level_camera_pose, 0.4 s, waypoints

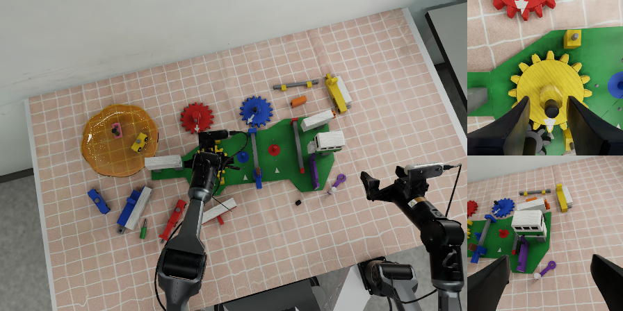R 375 922 197, -22 69 69, 97 14 18, 90. L -73 1125 279, -2 97 24, 100 0 9, 40. Camera 1180, 0 97 26, 100 0 0
R594731299478569569597514518090 L482781320498597524600500509040

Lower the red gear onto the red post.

L477769339499587550600498505050
